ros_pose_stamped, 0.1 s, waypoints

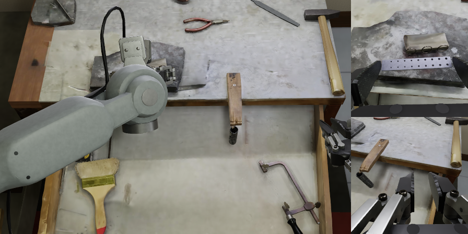R 558 -250 112, 83 22 -51, 26 -97 0, 22. L 721 112 55, 66 8 -75, 11 -99 -1, 85. Camera 117 -9 859, 52 5 -85, 2 -100 -5
right_pose: {position: {x: 0.5584, y: -0.2500, z: 0.1120}, orientation: {x: -0.861, y: -0.112, z: -0.493, w: 0.064}}
right_gripper: {position: 0.0218}
left_pose: {position: {x: 0.7215, y: 0.1120, z: 0.0546}, orientation: {x: -0.933, y: -0.049, z: -0.356, w: 0.024}}
left_gripper: {position: 0.0845}

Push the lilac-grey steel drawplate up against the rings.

right_pose: {position: {x: 0.5584, y: -0.2498, z: 0.1120}, orientation: {x: -0.861, y: -0.112, z: -0.493, w: 0.064}}
right_gripper: {position: 0.0216}
left_pose: {position: {x: 0.7265, y: 0.0991, z: 0.0556}, orientation: {x: -0.931, y: -0.067, z: -0.359, w: 0.026}}
left_gripper: {position: 0.0780}
